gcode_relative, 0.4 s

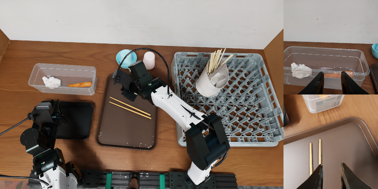R 377 66 151, 33 57 -75, 91 -42 8, 19. L 271 323 217, 99 6 -9, 6 -100 0, 19. Camera 8 -4 869, 43 -2 -90, 2 -100 3

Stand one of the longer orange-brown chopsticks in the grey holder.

T1 G91 G1 X-8.6 Y55.2 Z-67.9 A-7.9 B7.4 C2.6 S19.5
